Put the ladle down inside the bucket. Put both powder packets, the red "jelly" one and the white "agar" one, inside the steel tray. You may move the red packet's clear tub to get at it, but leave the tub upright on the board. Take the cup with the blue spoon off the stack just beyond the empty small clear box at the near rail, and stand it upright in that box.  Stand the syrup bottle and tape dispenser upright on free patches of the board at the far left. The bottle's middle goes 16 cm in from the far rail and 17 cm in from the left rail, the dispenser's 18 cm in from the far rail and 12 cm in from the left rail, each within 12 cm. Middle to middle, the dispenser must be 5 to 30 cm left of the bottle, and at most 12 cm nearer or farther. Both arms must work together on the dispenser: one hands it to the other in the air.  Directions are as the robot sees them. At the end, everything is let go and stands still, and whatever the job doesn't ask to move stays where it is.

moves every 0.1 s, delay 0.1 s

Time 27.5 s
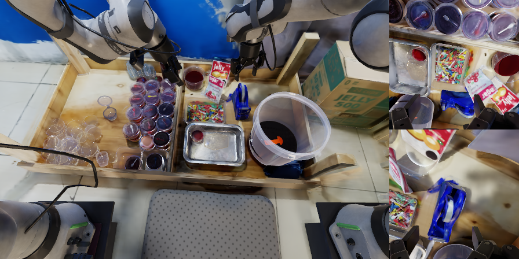C563 R553673399508598480594499534078e578542316 L486649379539592497490507599078e422512301

R502501500
R502501500
hold
hold
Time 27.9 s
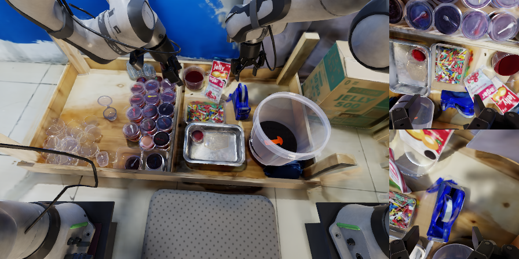C563 R554673399508598480594499534078e578542316 L486649379539592497490507599078e422512301

hold
R500506499500507501500
R500512498500514501500
R500516497500518501500
R499518498500520502500
